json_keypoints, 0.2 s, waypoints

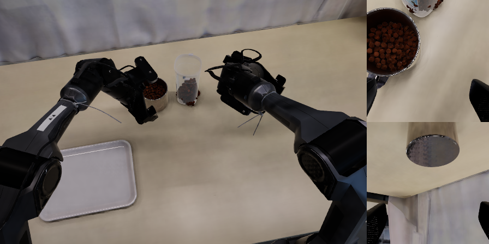R 446 -279 170, 52 -54 -66, 73 69 1, 99. L 436 39 109, 18 -35 -92, -92 -40 -2, 96. Camera -2 -4 819, 45 -7 -89, -15 -99 0
{"right": {"points": [383.2, -213.9, 249.2, 402.5, -319.7, 169.3, 488.9, -237.6, 170.3]}, "left": {"points": [415.1, 80.5, 219.1, 382.8, 15.8, 107.1, 489.4, 61.7, 110.0]}}

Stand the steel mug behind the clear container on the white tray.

{"right": {"points": [383.2, -214.0, 249.2, 402.2, -320.0, 169.3, 489.1, -237.5, 170.3]}, "left": {"points": [437.5, 91.7, 217.8, 405.6, 19.7, 110.2, 513.4, 64.0, 111.7]}}
